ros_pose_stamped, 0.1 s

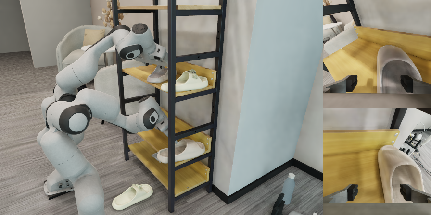R 502 -171 378, 47 -24 -85, -27 -96 12, 78. L 496 1 755, 53 43 -73, 56 -82 -8, 76. Camera -172 -1080 1048, 51 77 -39, 83 -55 0
right_pose: {position: {x: 0.5022, y: -0.1707, z: 0.3778}, orientation: {x: 0.954, y: -0.113, z: 0.260, w: 0.095}}
right_gripper: {position: 0.0780}
left_pose: {position: {x: 0.4957, y: 0.0014, z: 0.7547}, orientation: {x: -0.894, y: -0.260, z: -0.336, w: 0.143}}
left_gripper: {position: 0.0763}

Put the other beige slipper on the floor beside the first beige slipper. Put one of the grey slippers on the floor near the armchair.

right_pose: {position: {x: 0.5221, y: -0.1788, z: 0.3611}, orientation: {x: 0.954, y: -0.114, z: 0.262, w: 0.094}}
right_gripper: {position: 0.0777}
left_pose: {position: {x: 0.5098, y: 0.0074, z: 0.7391}, orientation: {x: -0.893, y: -0.264, z: -0.333, w: 0.147}}
left_gripper: {position: 0.0780}
